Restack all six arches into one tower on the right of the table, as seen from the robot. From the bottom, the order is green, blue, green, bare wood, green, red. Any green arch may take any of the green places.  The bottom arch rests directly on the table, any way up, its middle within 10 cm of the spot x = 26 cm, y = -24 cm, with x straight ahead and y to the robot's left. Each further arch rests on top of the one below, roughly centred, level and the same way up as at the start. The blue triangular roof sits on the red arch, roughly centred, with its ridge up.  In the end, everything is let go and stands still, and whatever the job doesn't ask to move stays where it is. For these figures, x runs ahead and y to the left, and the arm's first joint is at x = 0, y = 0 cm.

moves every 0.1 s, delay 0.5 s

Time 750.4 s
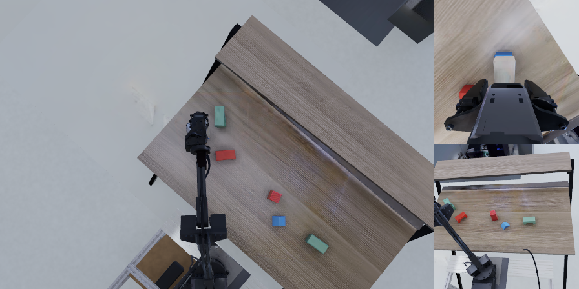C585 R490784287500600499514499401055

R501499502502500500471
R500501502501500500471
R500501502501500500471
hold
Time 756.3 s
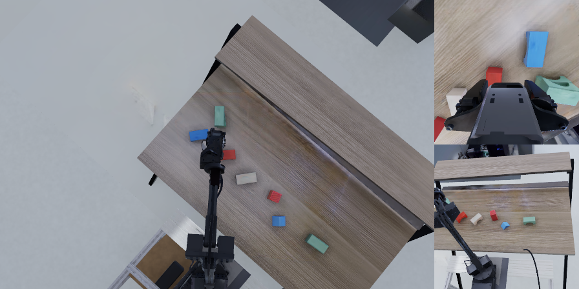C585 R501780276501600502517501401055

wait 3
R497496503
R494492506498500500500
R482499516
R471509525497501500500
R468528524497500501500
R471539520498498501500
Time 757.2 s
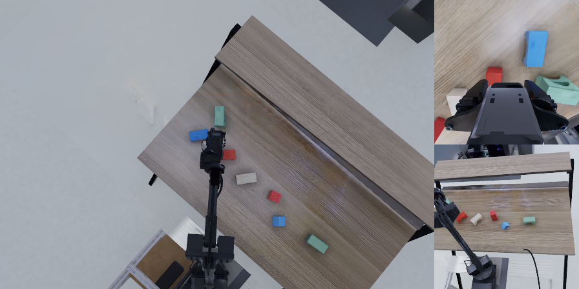C585 R501779276501600502516502401055

R483542506497499501500
R490542497497499501500
R493529497
R493520497499499501500
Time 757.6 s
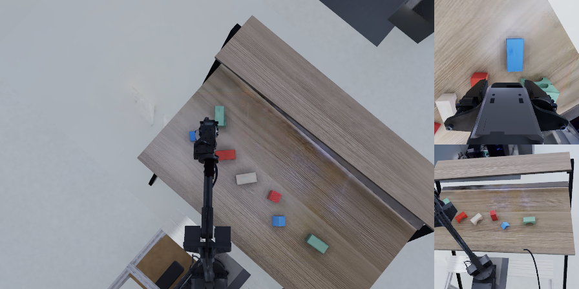C585 R493780286501600503514503401055

R497505502502499500460
R501496505503500500460
R501496504503500500460
R500499503502500501471
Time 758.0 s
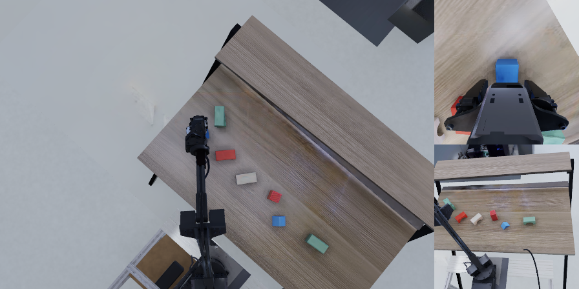C585 R489794286501600497515497401055

R499500503502500501471
R499500502502500501471
R499500502
R499500502
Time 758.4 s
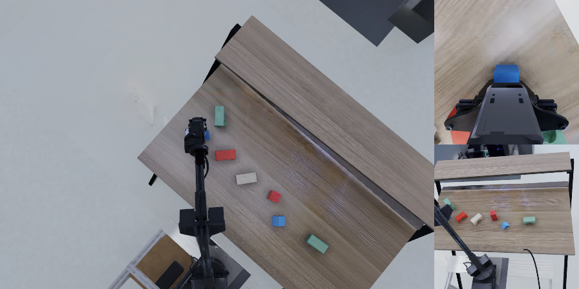C585 R488795286501600497516497401030

R499500503
R499500503
R499500503
R499500503
R499500502
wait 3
R498482503502500500490
R497463505504500500490
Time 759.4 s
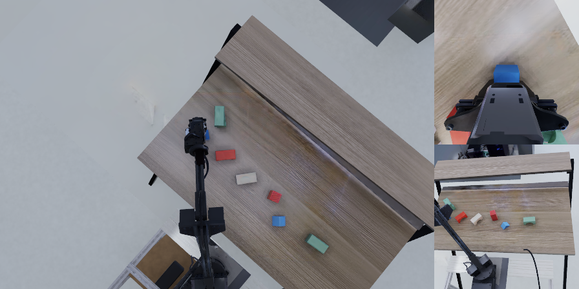C585 R488795286501600498516498401030

R504445500503503501490
R512436494500507501490
R517433486499508500490
R519433480499508500490
R527440470497508500490
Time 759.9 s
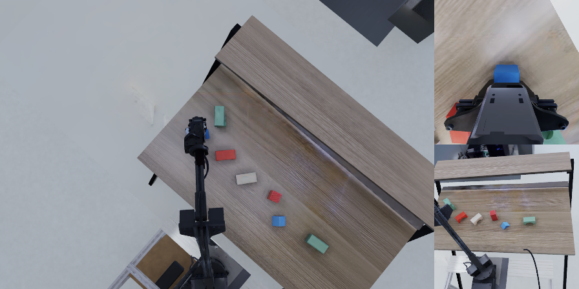C585 R488791288500600503516503401030

R532447464496508500490
R537454459496508501490
R541459455497509501490
R545466452498510500490
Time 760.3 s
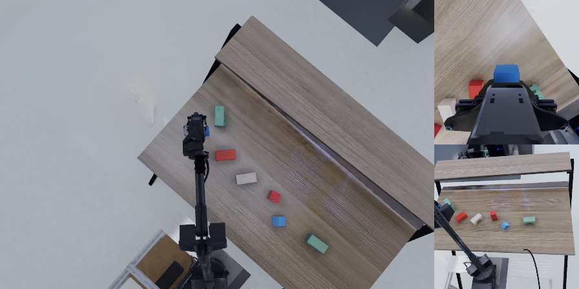C585 R490769285500600504511504401030

R546471450498511500490
R547477448497511501490
R548482447497511501490
R549487446497512501490
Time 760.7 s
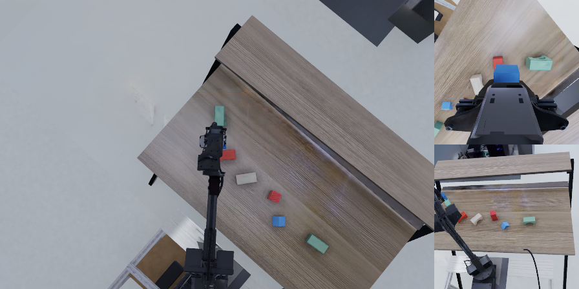C585 R505747272501600504498504400029

R549490446497512501490
R548495446497512501490
R548498446497512501490
R551512448495512503490
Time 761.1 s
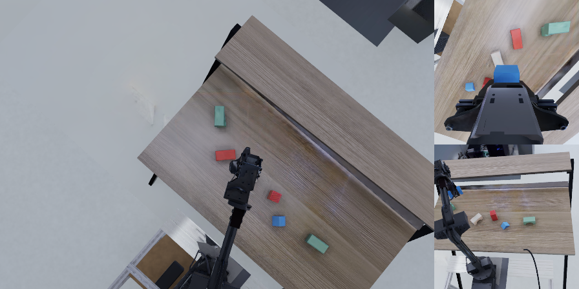C585 R524738254502600505485505401029

R554525451494512506490
R551530452496512505490
R548534452497512503490
R541541458499510501490
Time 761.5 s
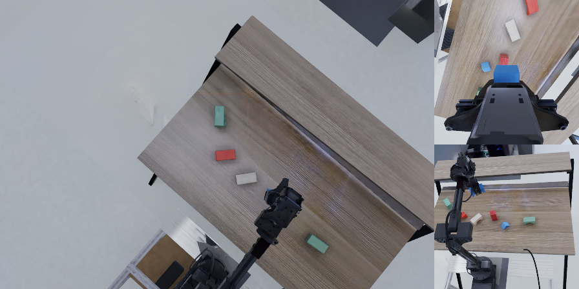C585 R545736236504600505471506404029

R535549463499508501490
R524558473499507503490
R517563480499506502490
R509558487499505502490
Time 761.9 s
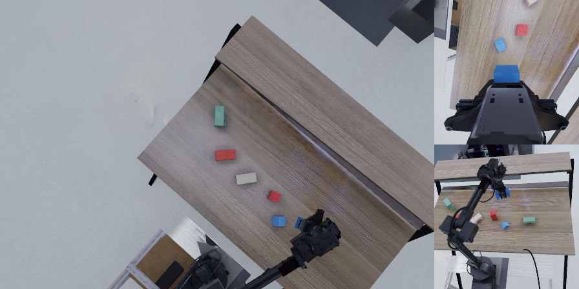C585 R564745218500600500457500410029

R504554491499505503490
R501544493499505502490
R499537494499504502490
R499525493499503501490
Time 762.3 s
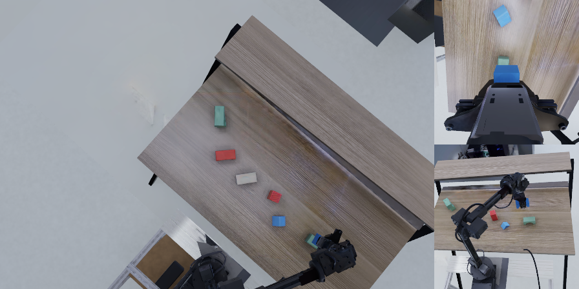C585 R576766208501600500448501415029

R500517493
R501505497
R501497501500500499490
R501497501
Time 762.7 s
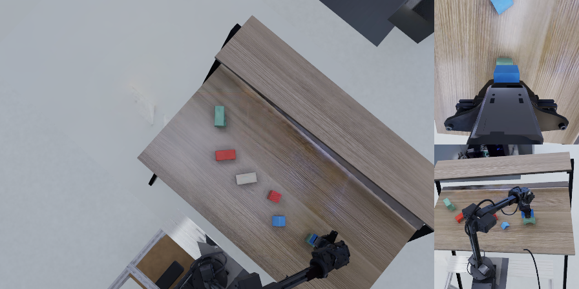C585 R577783205499600500444500417029

hold
hold
hold
R500505498499500501490
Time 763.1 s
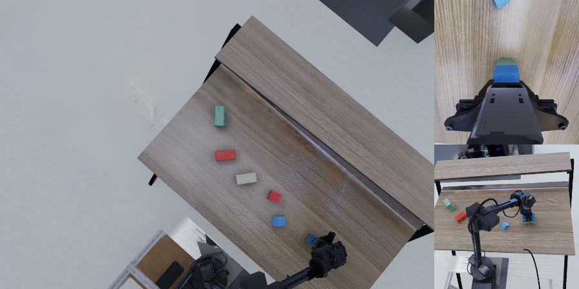C585 R577786204499600500443500418029

R498512496499501502490
R499509497499501502514
R499506498500500501513
R499504499500500501511
R499503499
R499502498
R499502498
R503482500500501498515
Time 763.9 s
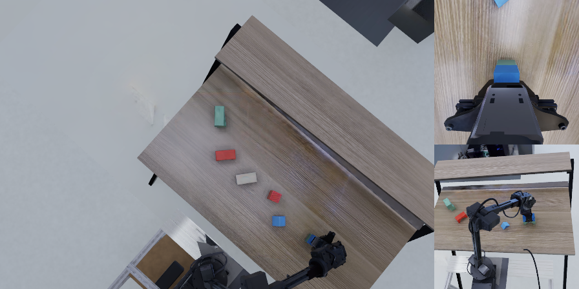C585 R577788204499600500443499418040

R507462501501501495515
R499458508501501496509
R489458516
R470474530500505504500
R457486542500509505500
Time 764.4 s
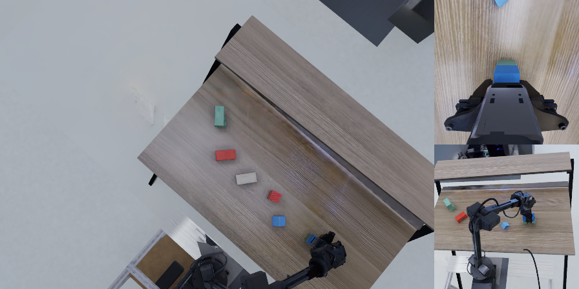C585 R577788204500600500443500418047

R451492551500511505500
R450495553499513505500
R453498555499515505500
R455502556498515505500
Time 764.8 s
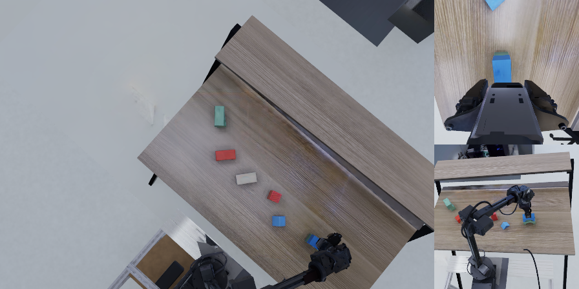C585 R577773209507600502436506423055

R453502555497516505500
R451502554497516505500
R452501552496516504500
R453499551496518503500
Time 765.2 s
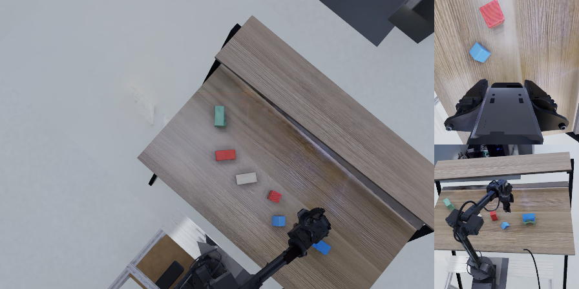C585 R562771227505600503422506438055

R454499551497517503500
R455499550497516503500
R455499549496514503500
R454500548496512503500
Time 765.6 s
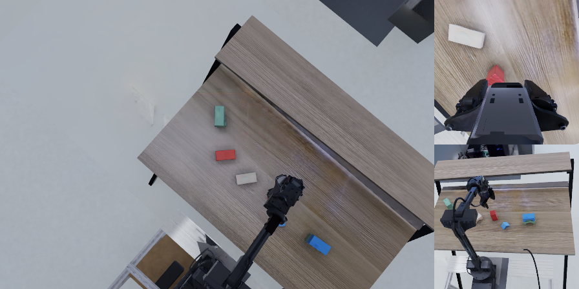C585 R544770251503600502406504466055

R458504540496507502500
R463508531496504502500
R474515516496502502500
R483521504496500502500
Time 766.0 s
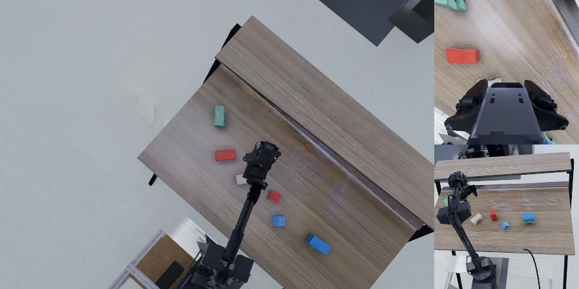C585 R529768272503600503400503493055

R494510498497500502500
R502498497499501501500
R501497499
hold
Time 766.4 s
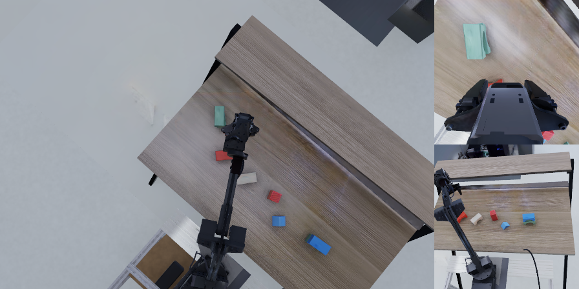C585 R516770287502600503400502501055

R498500498
R499501498
R498501498
R498500499
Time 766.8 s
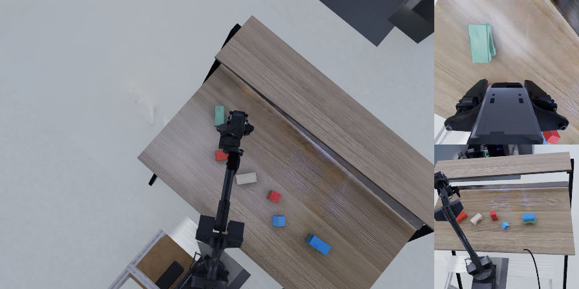C585 R515772286502600501400502501055

R498500499
hold
R499501498
R499500498
R498501499
hold
R498500498
R499500498
hold
hold
R498501499
R498501499
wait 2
R495504505
R490508512498500501500
R484512522
R476518527496501501500
R476523523496500501500
R479527518497499501500
R485531507496499501500
R490534499497499501500
R493526497
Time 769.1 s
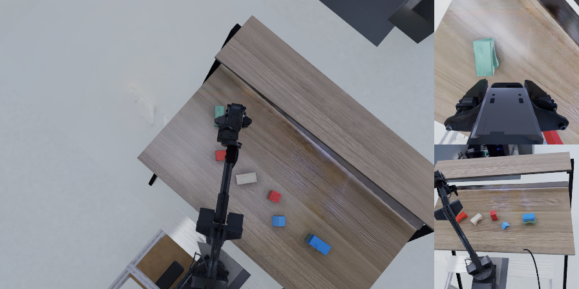C585 R511774295501600503400501504055

R494517500500499500500
R498502503502499500460
R502495504503500499460
R502496503503500499460
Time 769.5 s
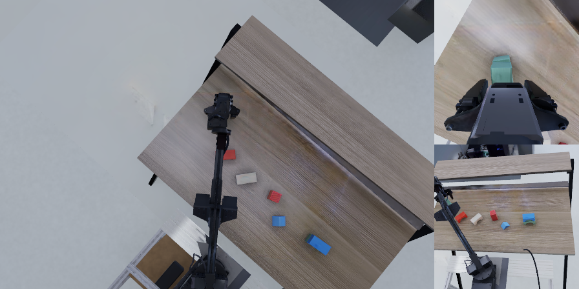C585 R505784299500600498400500502055

R501498502502500500471
R501499502502500500471
R501499502502500499471
R500499503
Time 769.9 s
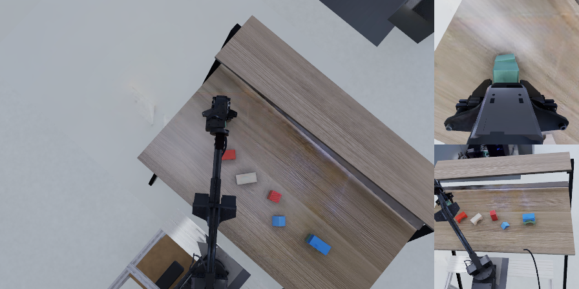C585 R504787299500600497400500502030

R501499503
R501499502
R501500502
R501499503
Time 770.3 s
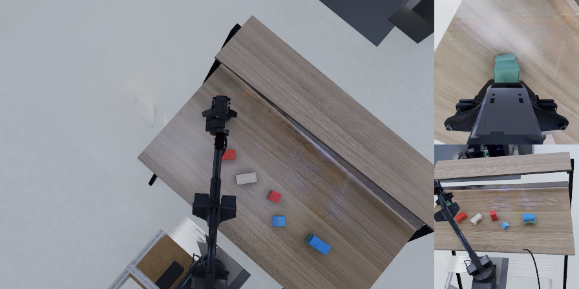C585 R504787299500600498400500502030

R501499503
R501500502
R501500502
R501499503
R501499503
R501500502
R501500502
R501500503
R501499503
R501499502
R501500502
R501499503
R501500502
R501500502
R501499503
R501499503
R501499502
R501500502
R500480503503498500490
R499461503505497500490
R513460489504496500490
R527467472501494500490
R536478457500491499490
R544486452501490498490
R547488449502489498490
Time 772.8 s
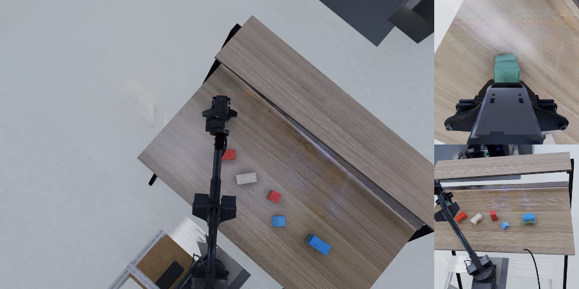C585 R504783300500600502400500502030

R545491449503487498490
R544494449502486498490
R545494448502485497490
R545494448502484497490
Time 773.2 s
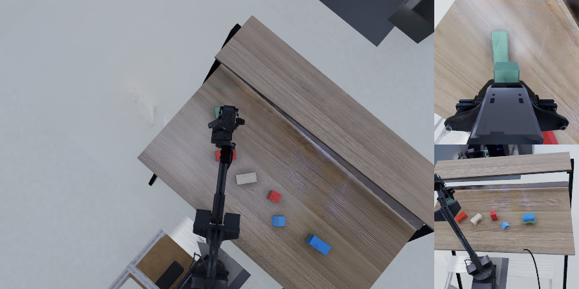C585 R513774285500600499401500486030

R545494447502485497490
R545495447501486497490
R545496446500485497490
R545496446501485497490
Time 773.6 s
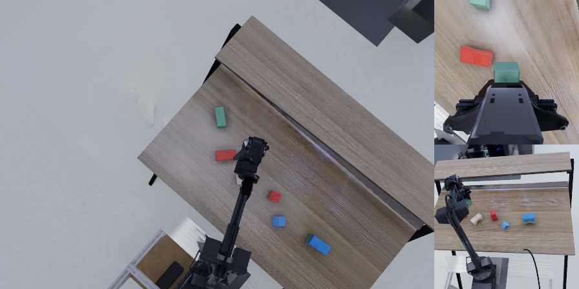C585 R529772265500600500407500464030

R545496445500486497490
R545500446499487499490
R545503447497487501490
R541504450497489502490
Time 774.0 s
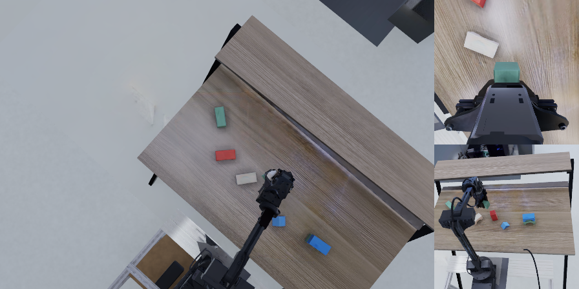C585 R545771244500600501419500441030

R537504452498491502490
R530505458498493502490
R526504462498495502490
R515514472498497502490
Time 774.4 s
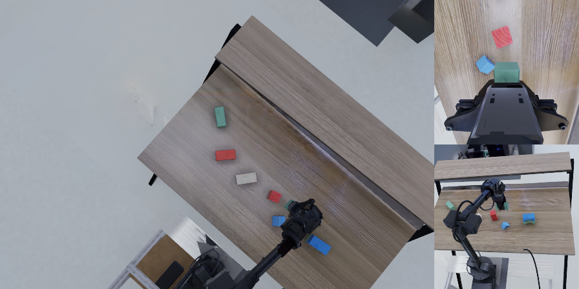C585 R562770225501600502435502424030

R505524479498499502490
R502521488
R502516492499500500490
R503505497
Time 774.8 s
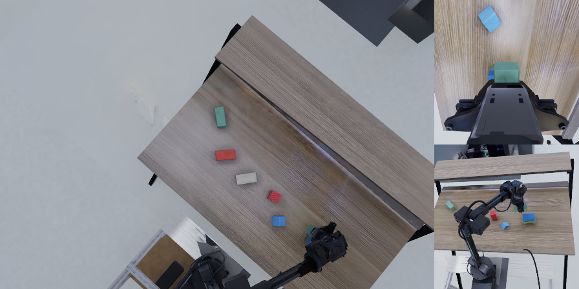C585 R576772210502600502444503417030

R502498499499498498490
R501497500499498498490
R502499499
R502500498
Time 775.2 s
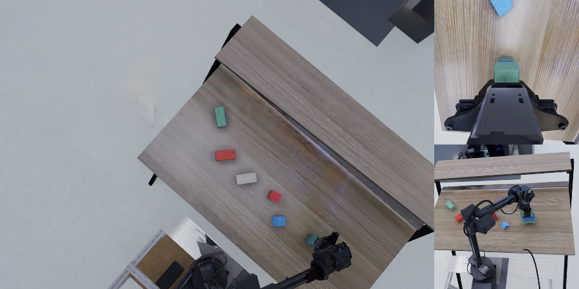C585 R577778205498600500443499418030

R502500498
R502500499
R502500499
R502501498
R502501498
R502500498
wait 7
R501505499
